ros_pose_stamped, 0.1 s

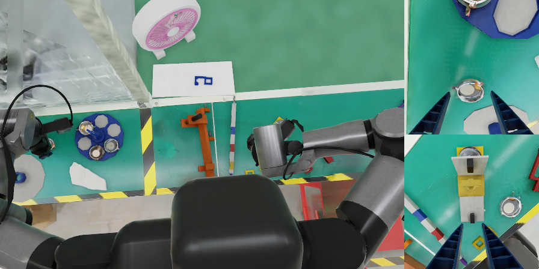R 239 -198 73, 12 -12 -98, -69 -72 0, 30. L 330 508 26, -4 8 -100, -92 -39 0, 65. Camera 129 3 1147, 17 -1 -99, -8 -100 0
right_pose: {position: {x: 0.2392, y: -0.1983, z: 0.0734}, orientation: {x: 0.924, y: -0.373, z: 0.080, w: 0.033}}
right_gripper: {position: 0.0303}
left_pose: {position: {x: 0.3299, y: 0.5083, z: 0.0263}, orientation: {x: -0.833, y: 0.552, z: 0.038, w: 0.025}}
left_gripper: {position: 0.0655}

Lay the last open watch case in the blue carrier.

right_pose: {position: {x: 0.2391, y: -0.1981, z: 0.0732}, orientation: {x: 0.924, y: -0.373, z: 0.080, w: 0.033}}
right_gripper: {position: 0.0301}
left_pose: {position: {x: 0.3294, y: 0.5083, z: 0.0168}, orientation: {x: -0.832, y: 0.553, z: 0.038, w: 0.025}}
left_gripper: {position: 0.0623}
